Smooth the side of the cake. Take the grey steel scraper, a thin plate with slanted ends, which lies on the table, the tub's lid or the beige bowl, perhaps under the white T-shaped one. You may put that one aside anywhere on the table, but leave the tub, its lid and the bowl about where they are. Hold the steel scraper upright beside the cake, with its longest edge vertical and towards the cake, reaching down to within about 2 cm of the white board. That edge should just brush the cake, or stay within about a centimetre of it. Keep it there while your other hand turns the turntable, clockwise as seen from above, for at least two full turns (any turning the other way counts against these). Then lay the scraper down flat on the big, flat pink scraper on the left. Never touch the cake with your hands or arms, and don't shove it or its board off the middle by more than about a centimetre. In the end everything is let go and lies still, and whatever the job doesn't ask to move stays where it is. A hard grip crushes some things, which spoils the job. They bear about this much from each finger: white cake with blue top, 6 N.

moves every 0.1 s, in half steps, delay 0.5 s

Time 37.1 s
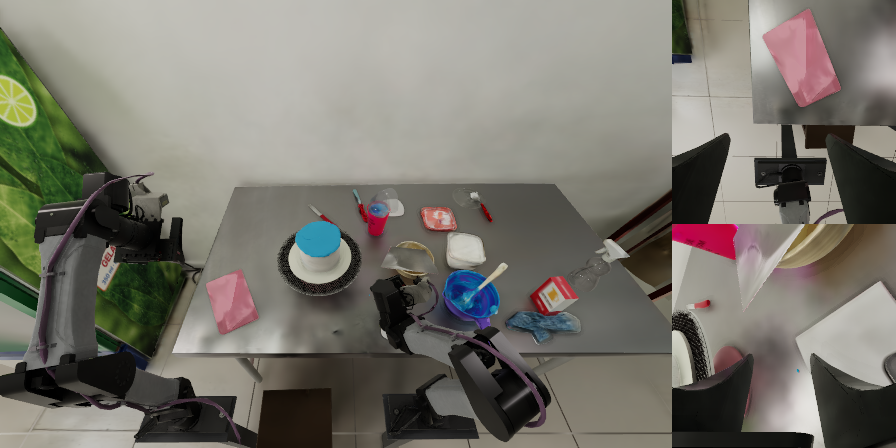C548 R537698361525543587552569450053 L392640346500587549600500500087

R502484520534530529500
R500484521535530527500
R497476527538532530500
R494472532538530530494
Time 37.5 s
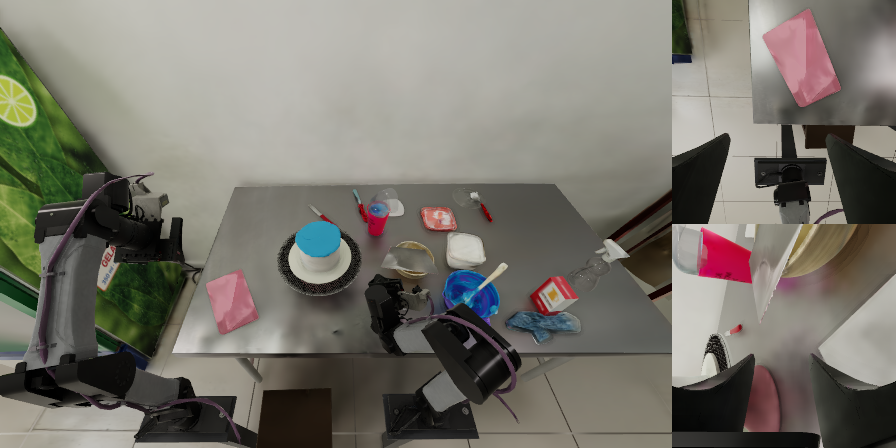C548 R536698365533531589534584458051 L392640346500587549600500500087

R494470535539528532494
R501476531531522523494
R504484526519514515500
R506488522512508511500
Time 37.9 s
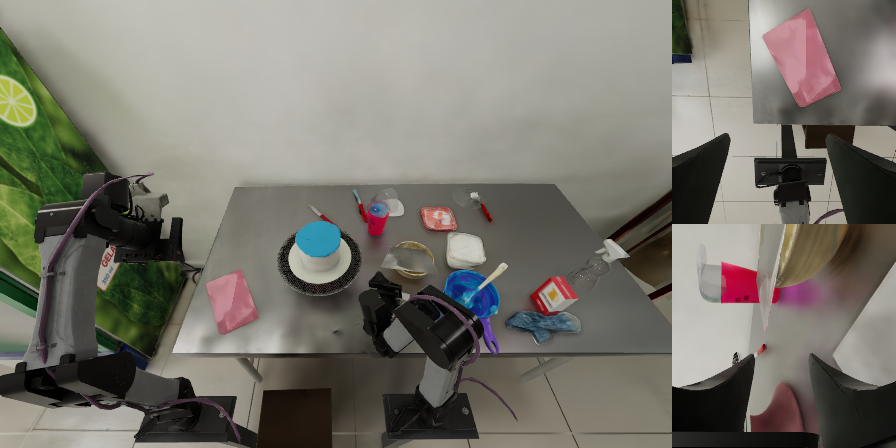C548 R536699367543521588517594470051 L392640346500587549600500500087

R504486523512504511500
R504488526511502509500
R507490526510502508500
R503488524508502506500
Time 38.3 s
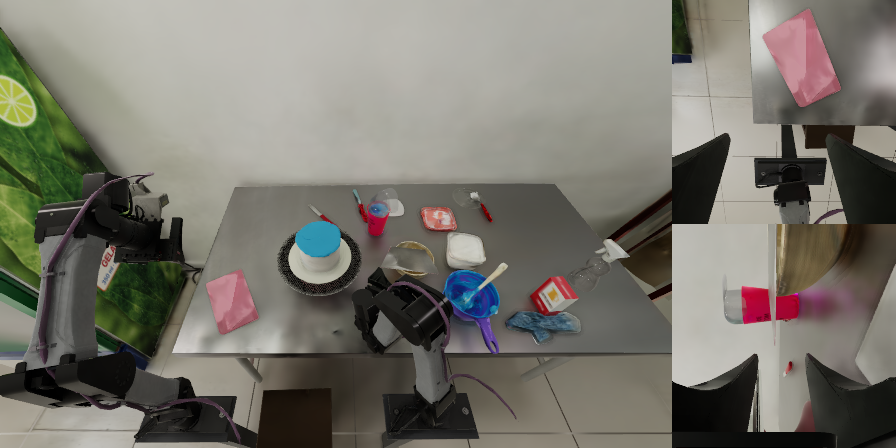C548 R536698371553513584502599484044 L392640346500587549600500500087

R497486521507500505500
R495484521507498505500
R495482518507498505500
R496484517505498503500
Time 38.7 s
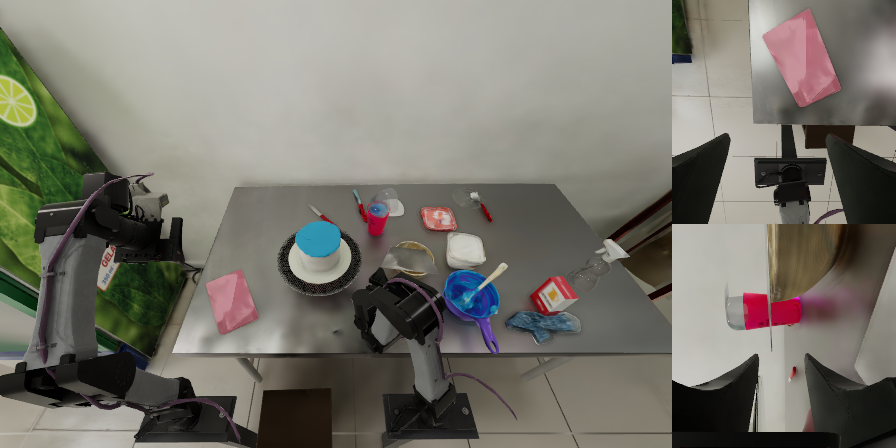C548 R538699372555511583499599487043 L392640346500587549600500500087

R495482518
R495484518
R494486514
R494490508
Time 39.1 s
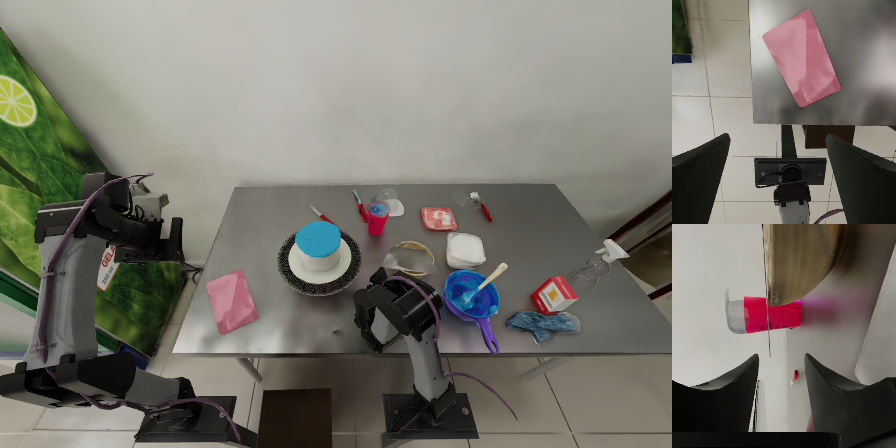C548 R538699373556511582498599488043 L392640346500587549600500500087

R494492505
R496492504
R497494503
R499494501
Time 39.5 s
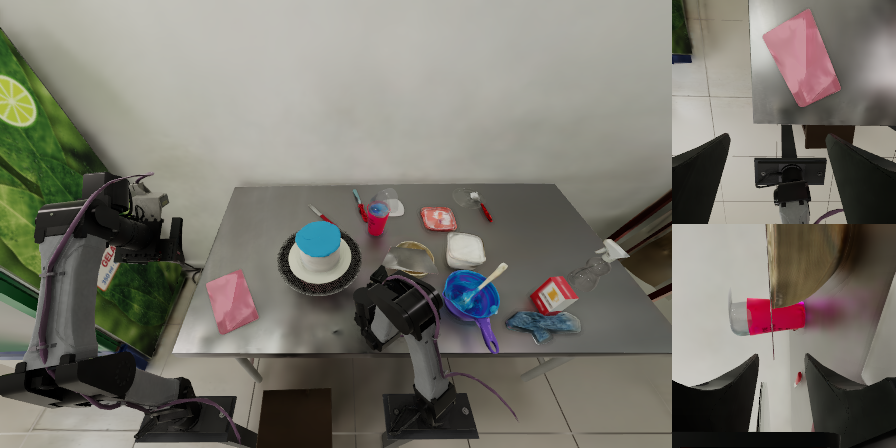C548 R539699374556510582497599490043 L392640346500587549600500500087

R500494500
R500494500
R500494500
R500494500
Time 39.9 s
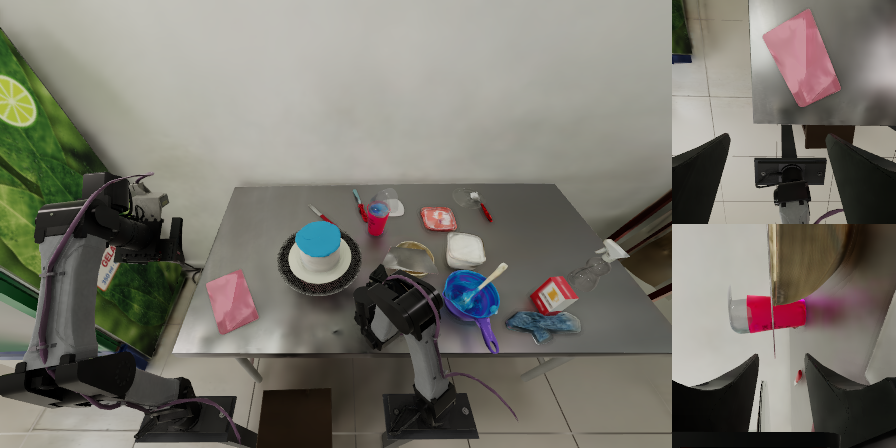C548 R538698375555510583497599490043 L392640346500587549600500500087

R500496500
R500496500
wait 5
R511498509
R520498517
R523496520
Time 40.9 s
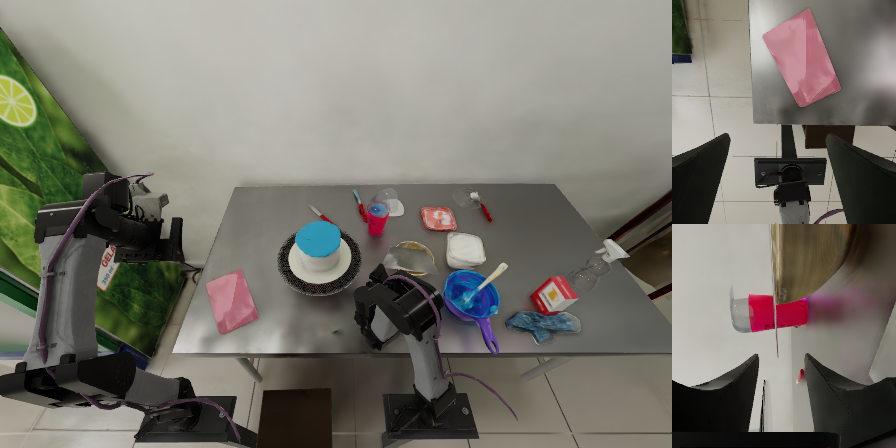C548 R538698375555510583497599491043 L392640346500587549600500500087

R511500515
R505502512497496500492
R504500513499496499492
R508500515
R509502513
R509504513
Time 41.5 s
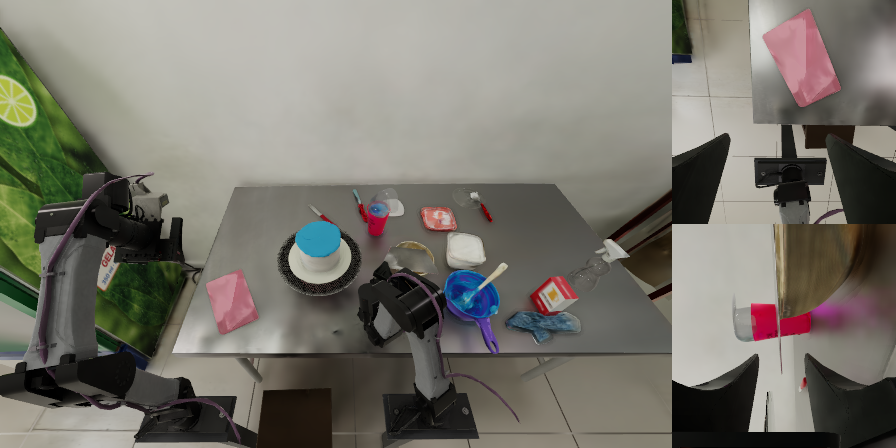C548 R542697377557510582496600491043 L392640346500587549600500500087

R508504512
R501504510
R497506505
R494506503
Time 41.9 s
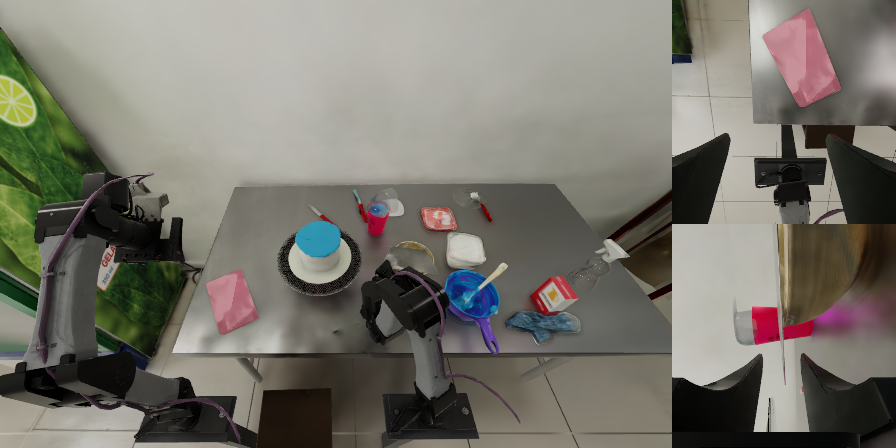C548 R543696379556509582496600492035 L392640346500587549600500500087

R496506501
R499506501
R496506501
R497506500
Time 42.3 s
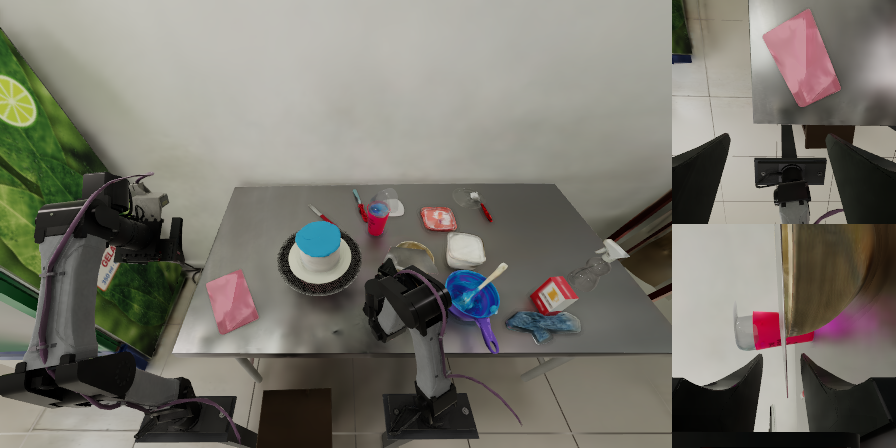C548 R545696380557509582496600491035 L392640346500587549600500500087

R499506501
R500506500
R500506500
R500506500
R500506500
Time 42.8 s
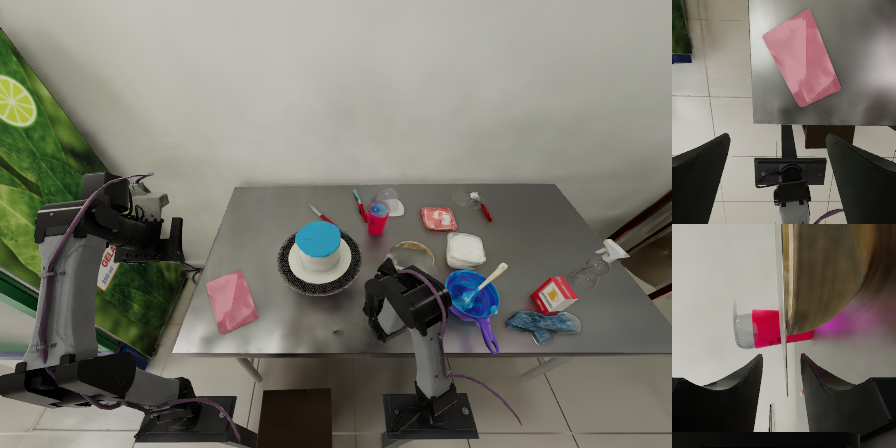C548 R545696380556509582496600491035 L392640346500587549600500500087

R501506499
R501504499497500500489
R501500499497500500489
R501496499497500500484
R501490499500500500489
R500482500503500503488
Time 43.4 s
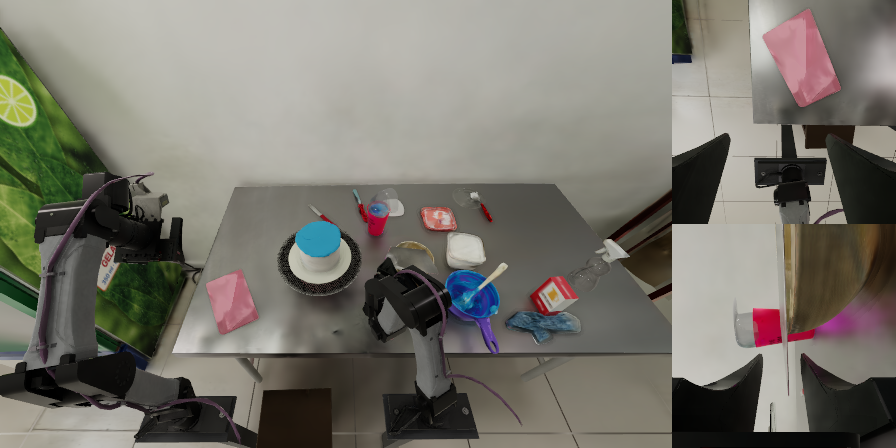C548 R545696380555509583496600491035 L392640346500587549600500500087

R500478500503500503493
R500476500505500503489
R500474500505500503494
R501482499
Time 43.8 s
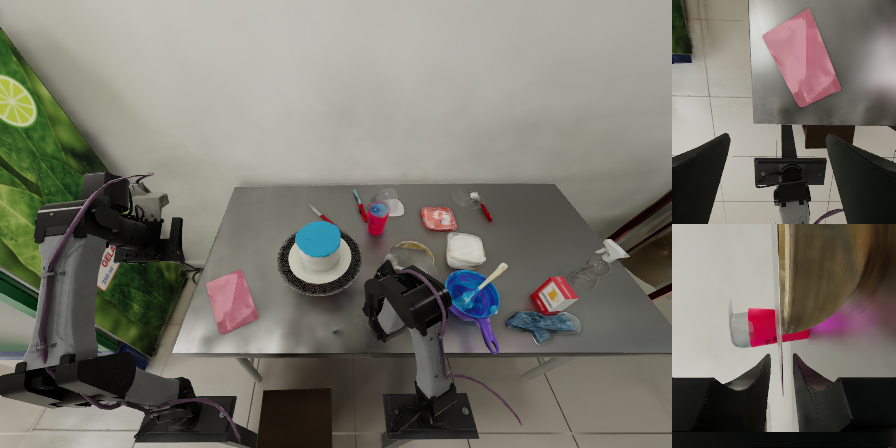C548 R544697380555511583497599489018 L392640346500587549600500500087

R503486497
R500460494
R496432493
R488412487507490502499
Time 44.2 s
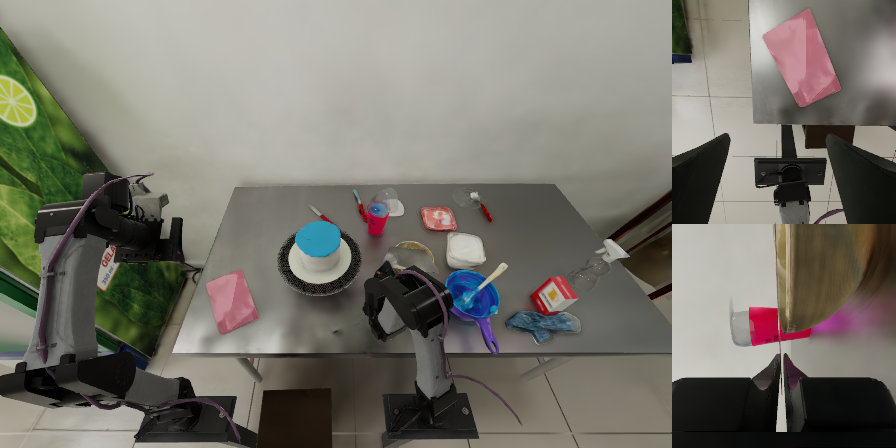C548 R544696381555511583497599489002 L392640346500587549600500500087

R478404482515482502499
R463422471513468496499
R452440465510458491499
R440442463511450488499
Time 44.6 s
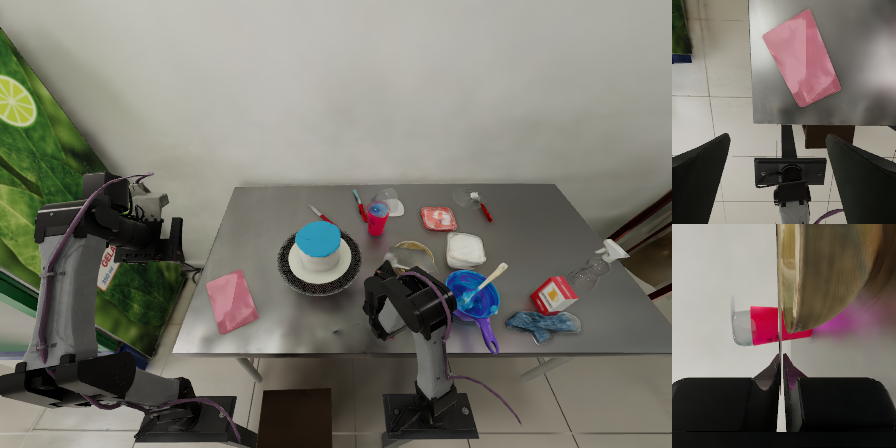C548 R544695381555512583498599487002 L392640346500587549600500500087

R431442462511444488499
R427440461512442486499
R426438459513440488499
R426438459513440488499 L523498501505504485500
